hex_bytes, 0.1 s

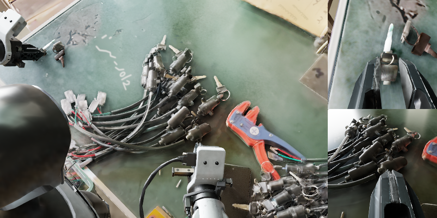R 70 690 257, -3 36 93, 100 9 0, 0. L -305 741 524, 53 70 47, 77 -16 -62, 20. Camera 758, 0 90 45, 100 0 0

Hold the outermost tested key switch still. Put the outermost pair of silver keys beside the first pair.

800800800800800800FFF80980180080281980C970
